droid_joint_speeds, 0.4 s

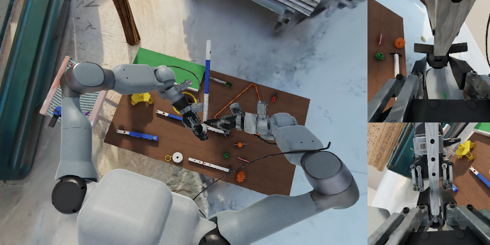R joints -124 -49 44 92 119 -2 -67, 395 -94 473, -15 92 -37, 65 -19 -74, 14. L joints 149 69 -77 -77 -102 13 68, 340 -98 426, -56 -76 -33, -67 18 72, 35. Camera 115 -83 1541, 23 7 -97, 30 -95 0

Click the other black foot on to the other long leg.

[0.00, 0.00, 0.00, 0.00, 0.00, 0.00, 0.00, 1.00, 0.00, 0.02, -0.01, 0.01, -0.01, 0.02, 0.00, 1.00]
